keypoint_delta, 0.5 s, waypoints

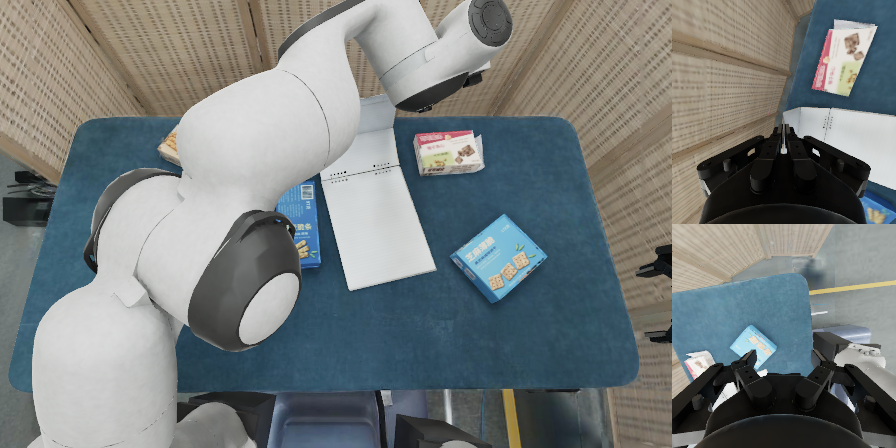R 473 555 84, -1 100 0, -14 -1 -99, 85. L 159 642 548, -13 90 42, 27 44 -86, 4. Camera 873, 1 94 35, 100 -1 0

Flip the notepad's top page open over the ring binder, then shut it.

R500500500 L506536476484479540487477529
